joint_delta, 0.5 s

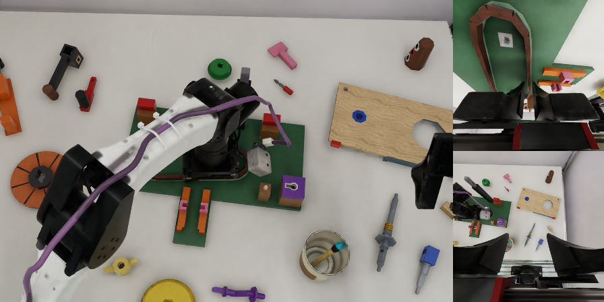R joints 0 51 75 -58 0 0, 239 -307 306, 83 0 -56, 0 -100 0, 91. L joints -40 135 115 -71 -1 48, 350 52 28, -1 1 -100, -100 -3 1, 17. Camera -12 22 863, 44 -4 -90, -1 -100 4

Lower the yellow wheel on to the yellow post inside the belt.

L488472528446502466539
